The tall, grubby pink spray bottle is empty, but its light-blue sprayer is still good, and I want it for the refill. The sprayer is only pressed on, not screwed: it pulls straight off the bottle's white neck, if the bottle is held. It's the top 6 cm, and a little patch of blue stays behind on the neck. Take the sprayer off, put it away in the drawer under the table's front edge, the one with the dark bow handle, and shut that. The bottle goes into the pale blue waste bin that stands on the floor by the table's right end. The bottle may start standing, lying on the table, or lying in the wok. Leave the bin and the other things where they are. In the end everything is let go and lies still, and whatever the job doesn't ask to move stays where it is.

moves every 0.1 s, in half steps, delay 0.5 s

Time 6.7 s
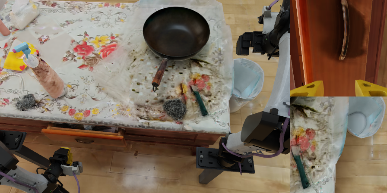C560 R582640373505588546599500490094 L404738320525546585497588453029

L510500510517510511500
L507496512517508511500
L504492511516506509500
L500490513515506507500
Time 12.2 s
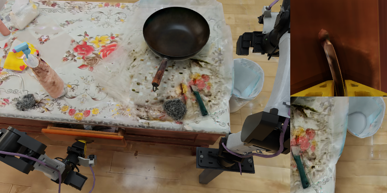C560 R582640373505588546599500490094 L415747334528539588486592464010

L505504497
L505504497
L505504497
L505504497
R470502498505492504500 L504504482
R440506499508484507500 L501504465
R412506498513478511500 L500504450
R426494497515482510500 L498504451
R428488501518484513500 L496504429496504502491
R424490503518484513500 L495504412495504503491
R408498502518478515500 L493504395496504505491
R428494501515484515500 L494504410493504504491
R431490503517486514500 L493504408493504504491
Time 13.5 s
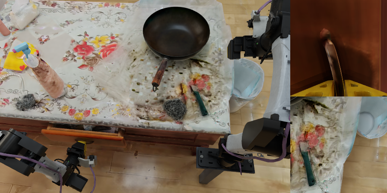C560 R571643372498588548600502500094 L414747331527537589489593465009

R423490505518484515500 L495504407495504503491
R406494503519478517500 L494504396496504505491
R431492503517486514500 L496504413496504505491
R432490505518486515500 L495504412493504504491
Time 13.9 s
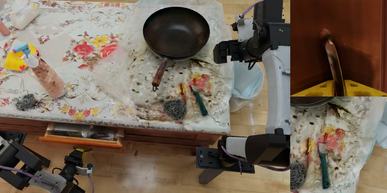C560 R559644372488585552599507512094 L413747321527537589489593465009

R426488506518484515500 L496504409496504505491
R408490502519480517500 L495504398496504505491
R429488504517486514500 L496504413495506503491
R431486508518488515500 L496504427493506504491
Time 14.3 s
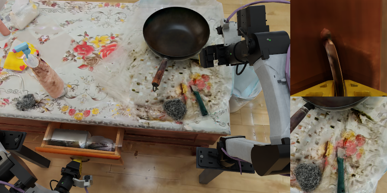C560 R547645371478581554597511523094 L412747309527536589489593465009

R428484510520486516500 L498506437495506503491
R414486506521482518500 L499506435496504505491
R432484505519486515500 L500504445496506505491
R434480509519488515500 L501506461496506505491
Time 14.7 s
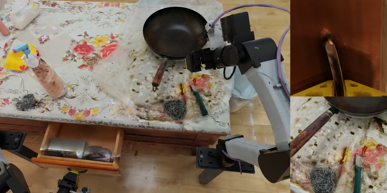C560 R535647370467577555592515535094 L411747297527536589489593465009

R426480511520486516500 L503506476496506505491
R411484508521482518500 L504506482496506505491
R430488509518486515500 L504506482496506505491
R429488512518486515500 L504506482496506505521
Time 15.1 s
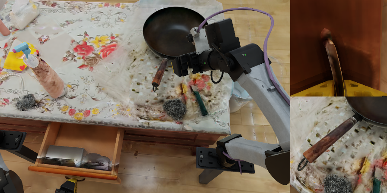C560 R523648370457572554587518546094 L410747290527536589490593465009

R423486513519484517500 L504506482496506505521
R406488508519480517500 L504506482495506503517
R425488509515484515500 L500506487
R425484509516484516500 L493480474495502498517
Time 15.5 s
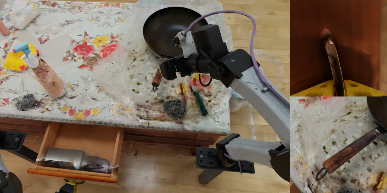C560 R511649369447565554581519556094 L410747289527537589490593465009

R420482507518482520500 L487456464494500497517
R403486503518478520500 L481432453492498493508
R421488502514482517500 L484430459492496493500
R421484502517482518500 L492412481484492488500
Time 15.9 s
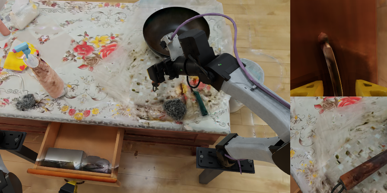C560 R500650369439560552574519564094 L411747287528538588486593465030

R419482501518480520500 L498400505478488485500
R404482500518474520500 L500392525475486484500
R420486500516478516500 L507418517474486482500
R419484498519478517500 L509430520472488479500
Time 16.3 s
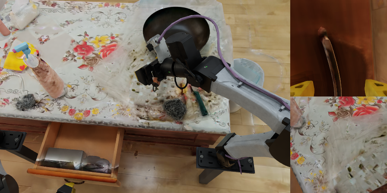C560 R488651369432554549567519572094 L409744283531537587485593466046

R414474497520476521500 L504434525473490480500
R401474495523472522500 L502422533472490479500
R418474497519476517500 L511430519472492479500
R417464498520476521500 L512426518472494479500
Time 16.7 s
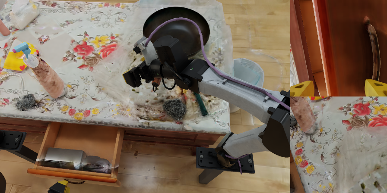C560 R477653370425549544559520579094 L408729286532541586490591460046

R410450499522474524500 L509428525475494479500
R396448497526472527500 L504420537475494479500
R413456495521476523500 L508430527478496480500
R417460493521476523500 L506428528478496480500
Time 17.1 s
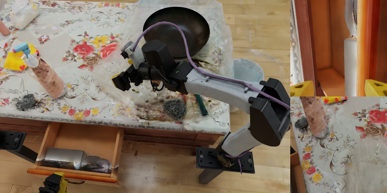C560 R465658369419544538549518585094 L408719291531546583498588452046

R412458493521474523500 L503428530478498480500
R400458496522472524500 L495422541477496478500
R416460491519476522500 L499432532478496480500
R419466489519474522500 L498432530478496480510
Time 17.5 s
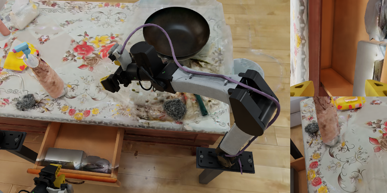C560 R453658369412537531539516591094 L408709296532552579506582444046

R416464489521474523500 L494434535480498479510
R403466489522472524500 L486428546478496480505
R420470487519476519500 L491436537481496481500
R449472487515482515500 L488436536480496479500
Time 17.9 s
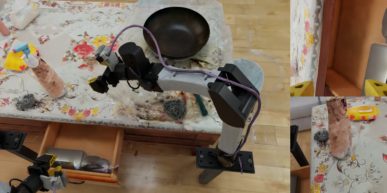C560 R441658369407530523528512595094 L407698302535556575513576437046

R476468490511488512500 L481440540481498481500
R485464494508492511500 L475436550478496480500
R487468498508494510500 L483442539481496481500
R487470498508496510500 L480446538481498481500
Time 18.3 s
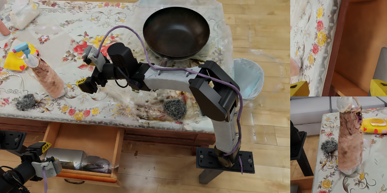C560 R429658368404523514516508598094 L406687308538560571520569431056

R488472500508496510500 L473450542481498485500
R488474500507498508500 L465444553480496484500
R488474500507498508500 L472450540481496485500
R488476500507498508500 L469456540480498488500
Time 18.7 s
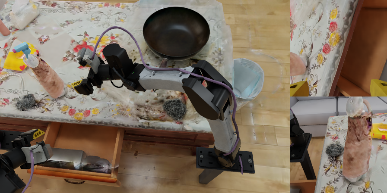C560 R427657367403521511513506599094 L402677315542562566528560425056

R488476500507498508500 L466460542481500490500
R488476500507498508500 L461452549477498487500
R488476500507498508500 L466460537480500488500
R488476500507498508500 L468460533478500489500
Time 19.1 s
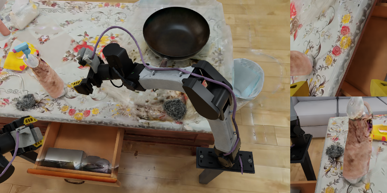C560 R427657367403521511513506599094 L399668322547563562535551422056

R490478499506498506500 L471458534478502489500
R492486498503498505500 L469444540473500485500
R496498497 L476446527477504483500
R496504497 L479444525476506481500
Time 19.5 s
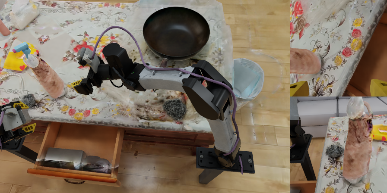C560 R427657367403520511513506599094 L393659331549564559540543419056

R497506499 L479446525477506483500
R499506498 L477436533473506480500
R498506496 L485442519477510478500
R499506498 L489440517478512476500
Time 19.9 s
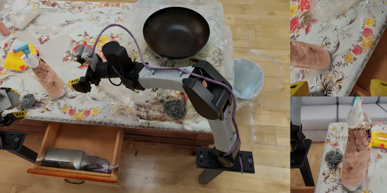C560 R426653367402517511512504599094 L387652339550566556545536418056

R499506498 L493438517478516476500
R499506498 L493426529476514472500
R499506498 L505430513482518471500
R498506496 L516428509485528469500
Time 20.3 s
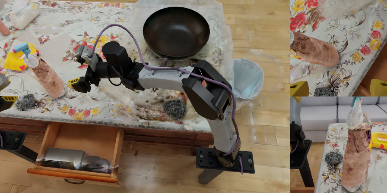C560 R426653368402516511512503599094 L381645348549568554552527419056

R499506498 L522430515486532471500
R499504498 L516426537487524473500
R499504498 L525436521493530474500
L536448512496536480500
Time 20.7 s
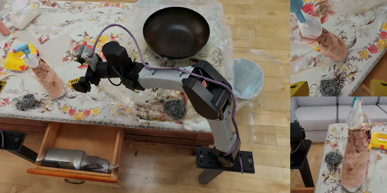C560 R426653367402516511512503599094 L373638357547572551561516422056

L537456509500534484500
L532456517504526486500
L528460519507522487500
L525462516507518487500
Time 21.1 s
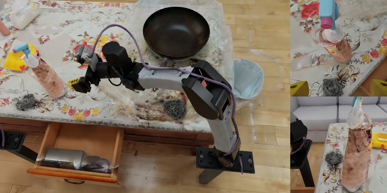C560 R426654367402517511512504599094 L370632365550574545563505422056

L520462512508514486500
L519460510510512485500
L519462510510512485500
L518464513510510485500
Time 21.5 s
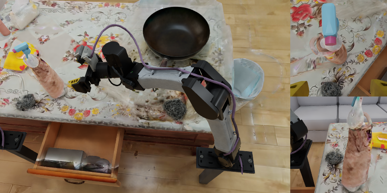C560 R426654367402517511512504599094 L373631370552578534555500417056

L519464515510510485500
L519464510510510485500
L521464505512510484500
L520466498511508483500
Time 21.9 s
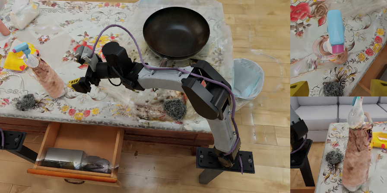C560 R426654367402517511511504599094 L373630372551580532554499416056

L519466497511508483500
L520466498513508482500
L520466498513508482500
L520466498513508482500
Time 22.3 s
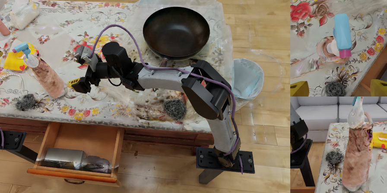C560 R426654367402517511511504599094 L373630375551581531553499415056

L520466498513508482500
L520466498513508482500
L518466499513508482500
L517468502514506483500
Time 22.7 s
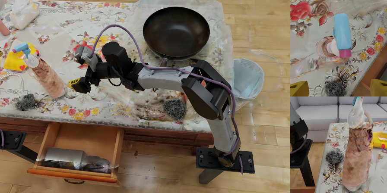C560 R426654367402517511511504599094 L373630374551581530553499415056

L514472504511504487500
L512478505510504490500
L512480505509504491500
L512480505509504491500
L510480506509504491500
L510482506509504491500
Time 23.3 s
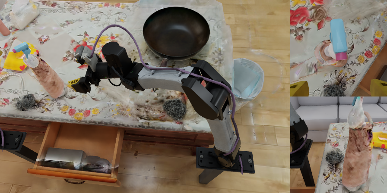C560 R426654367402517511511504599094 L374628374554578531552498414056

L510482506510502492500
L510482506510502492500
L510482506508502493500
L510482506508502493500
L509482504508502493500
